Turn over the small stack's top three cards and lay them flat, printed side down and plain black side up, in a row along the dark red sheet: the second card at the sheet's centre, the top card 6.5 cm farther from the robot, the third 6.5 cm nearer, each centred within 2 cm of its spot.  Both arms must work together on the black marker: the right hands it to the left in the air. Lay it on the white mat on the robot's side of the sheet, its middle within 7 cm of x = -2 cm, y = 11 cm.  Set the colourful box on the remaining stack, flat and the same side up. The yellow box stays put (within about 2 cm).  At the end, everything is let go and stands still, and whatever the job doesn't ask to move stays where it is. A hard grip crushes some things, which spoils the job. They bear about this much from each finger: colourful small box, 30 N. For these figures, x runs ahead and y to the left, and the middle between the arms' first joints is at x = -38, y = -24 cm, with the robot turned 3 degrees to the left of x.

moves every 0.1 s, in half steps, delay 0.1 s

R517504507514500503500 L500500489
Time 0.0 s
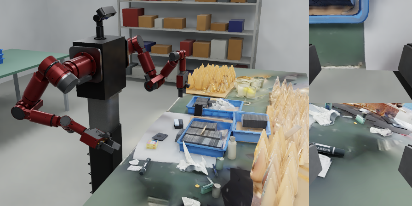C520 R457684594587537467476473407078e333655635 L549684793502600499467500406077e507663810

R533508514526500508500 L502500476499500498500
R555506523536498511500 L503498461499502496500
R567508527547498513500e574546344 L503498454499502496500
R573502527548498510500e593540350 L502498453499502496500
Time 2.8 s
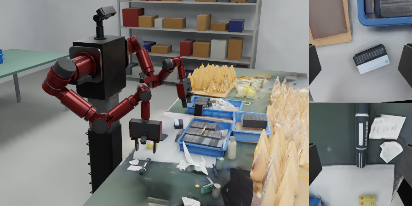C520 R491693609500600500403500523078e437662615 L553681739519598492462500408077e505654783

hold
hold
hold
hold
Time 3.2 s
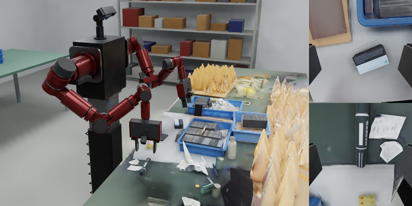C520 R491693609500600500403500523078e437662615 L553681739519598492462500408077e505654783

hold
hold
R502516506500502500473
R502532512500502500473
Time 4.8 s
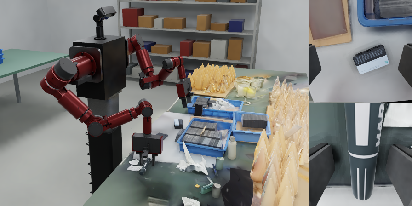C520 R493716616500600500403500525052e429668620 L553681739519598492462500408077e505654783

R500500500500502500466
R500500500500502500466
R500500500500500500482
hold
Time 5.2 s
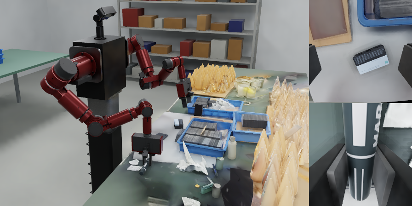C520 R493716616500600500403500525021e430668620 L553681739519598492462500408077e505654783

hold
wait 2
R500468500
R500436500
R514420521502498493500
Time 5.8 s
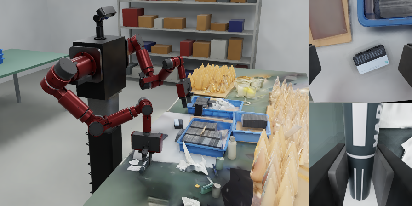C520 R492707616500600500403500525021e431667621 L553681739519598492462500408077e505654783

R523418541502496487500
R524444544504490469500 L497498492496500501483
R523470541505486454500 L495494485495500504482
R515488541504486452500 L491490480492500507493
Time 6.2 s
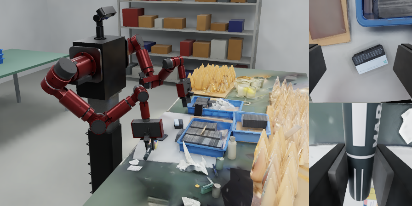C520 R498696625527596503405526518021e426669624 L552681737517598490461497408062e504653781

R516490545503484450500 L489486474491498510500
R518492551506484451500 L490484472491498510500
R518494555505484454500e404534535 L490484472490498508500
R518492562504484452500e400528540 L491484474490498508500
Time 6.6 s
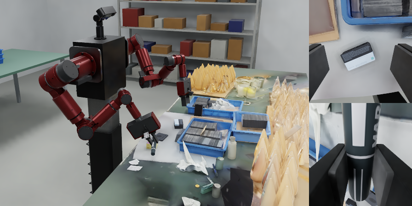C520 R504693636561579511421560508021e407677629 L549678731510598483463488408061e504651778

R517492570506484451500 L489486474491500510500
R516494573505484454500 L488486472491500510500
R516494575505484454500 L490484472491498510500
R515496582502470471500 L491484474490498508500e510488498
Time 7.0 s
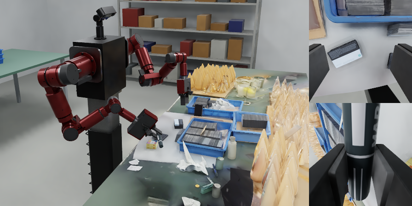C520 R509689650582553521445584504021e394679632 L547675726504597477464480409061e504649776

R512496587500456487500 L491484474490498508500e511490502
R523480587498452488500 L491486476491498510500
R522482590495450491500e573490448 L491484474491498510500
R524480596495448491500 L491484474490498508500
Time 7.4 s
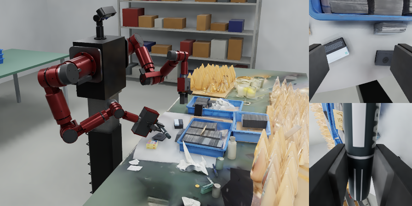C520 R513687673571547553455588482021e402677623 L545672720497595469467470410061e506646775

R526476601497448491500 L489484474490500508500
R524476602496448489500 L488486472491500510500e511488500
R525474604496448489500 L490486472491498510500e512488504
R525474606497448491500 L492486477493498509500
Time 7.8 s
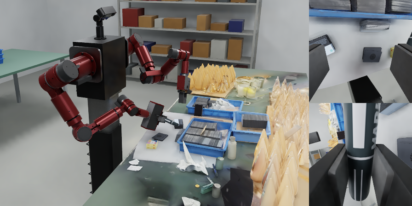C520 R517683696547544576472590466021e422670620 L542669714491592463470462413061e506644774

R526472608497448491500 L489484476491498510500
R522476584497460492500e588444543 L493488479492498507500
R516480562498472494500e563454545 L495492485495500504500
R507488536501486497500 L497494492e512498509
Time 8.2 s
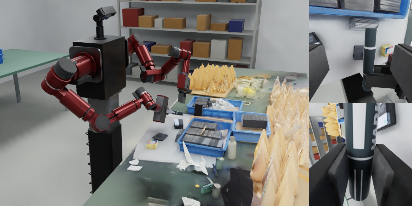C520 R520680711528544585486590458021e437661623 L541667711487590459472457414061e507642773

R504492511 Le510500511
L503502503
hold
hold
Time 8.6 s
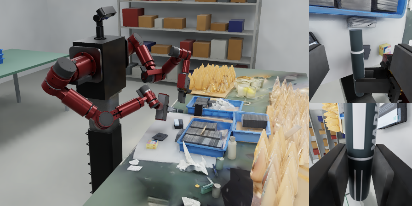C520 R520679713527544586487590458021e440659625 L541667710487590458472456414061e507643774

hold
L499514496500500500484
L497530491500500500484
L495546487500500500494
L494556483
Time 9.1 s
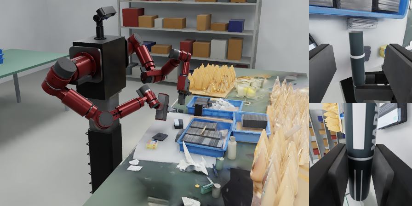C520 R520679713527544586487590458021e440659625 L540674707487590458473456415047e506645775

L493546488
L492532490e505510513
L495518493e509504514
L500514500
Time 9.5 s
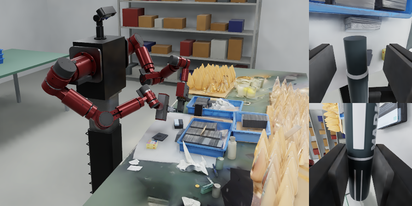C520 R520679713527544586487590458021e440659625 L539680705487590458472456415046e506647776

L499506498501500502470
L500502500501500502470
L500500500500500500485
L500500500500500500494
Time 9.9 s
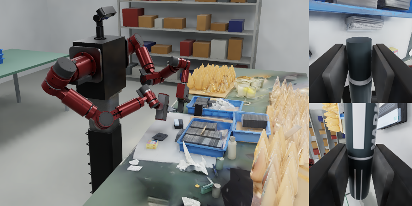C520 R520679713527544586487590459021e440659625 L539680705486590458473456414022e506647777

L500500500500500500494
L500500500500500500495
R500500500500500500525 L500500500500500500505
R500500500500500500525
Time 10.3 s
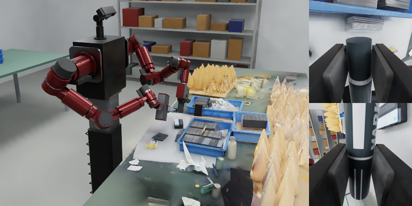C520 R520679713527544586487590458040e440659625 L539680705486590458473456414022e506647777

R500500500500500500511
hold
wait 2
R496496489 L509502531506502498500
R492490477 L518504562513502495500
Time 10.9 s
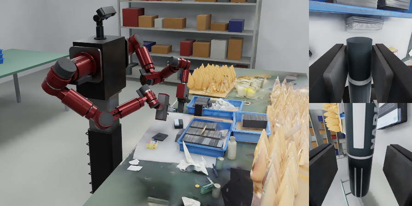C520 R520678712527543586487590458046e440659624 L540680708487591460472458414022e507648778

R487486464 L522518590520502491500
R485482459 L520530610524504489500
R489498483 L517540617524506491500
R495514508 L515542618524506491500
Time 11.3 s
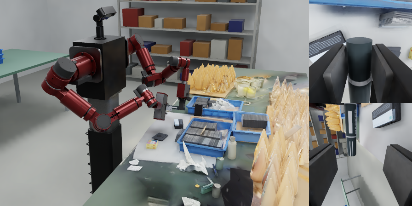C520 R518676706528543586487590459046e438660620 L544685730492597476467474409022e508653786

R495512510 L515544618526504491500
R497504503 L515544618526504491500
L513552612524504491500
L513564608523504492500
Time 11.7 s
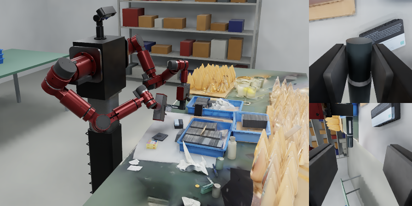C520 R517677707527543586487590459046e437661621 L547695754498600494462494408022e508659799

L514588580513502495500
L513608555
L505578530
L498542513
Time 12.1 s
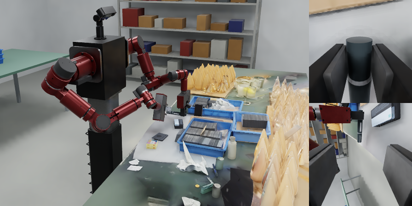C520 R517677707527543586487590459046e437661621 L549713766501600500462500408022e505665810

L499520503
L499510503
L500504500501500502529
L500502500501500502529
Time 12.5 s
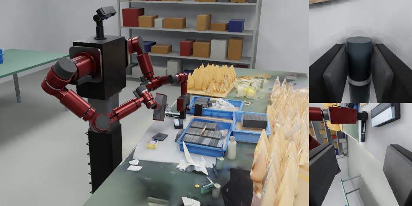C520 R517677707527543586487590459046e437661621 L549716766500600500462500408034e504666811

L500500500500500500515
hold
hold
hold
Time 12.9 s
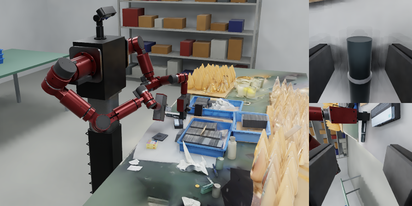C520 R517677707527544586487590459046e437661621 L549716766500600500462500408051e505666811

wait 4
L500472500500520500517
L500446500500540500517
L498430484499558498505
L492426467499570498500
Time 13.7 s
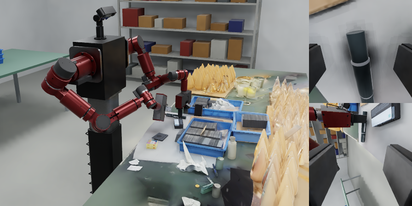C520 R517677707527544586487590459046e437661621 L548704764499600500432500427068e509661810

L484448438499574498500
L478472416499574498500
L472482404500574500500
L469484401500574500500
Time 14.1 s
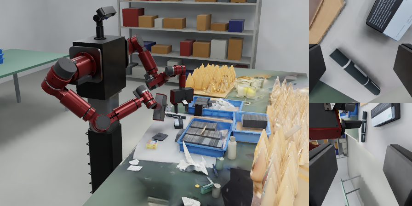C520 R517677707527544586487590459046e437661621 L543699749500600500405500468068e515655804

L475486420500558500500
L483488440499542498500
L491494469499522498500
L497498492e494502489
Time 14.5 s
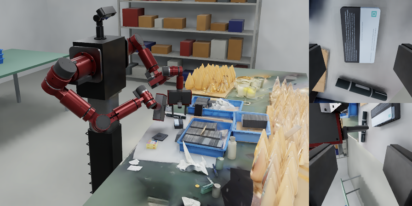C520 R517677707527544586487590459046e437661621 L539697736500600500400500500068e516650795

Le494506494
hold
hold
hold
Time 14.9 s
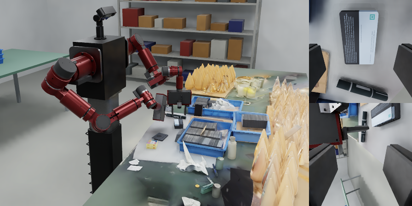C520 R517677707527544586487590459046e437661621 L539698736500600500400500500068e515651795

L500516500
L502530499
L503546501
L503558501
L499546503
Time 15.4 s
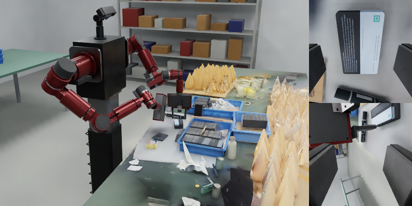C520 R517677707527544586487590459046e437661621 L540706736500600499400500500068e514653795

L497528503e481518494
L500514500e482514492
L497508497
hold
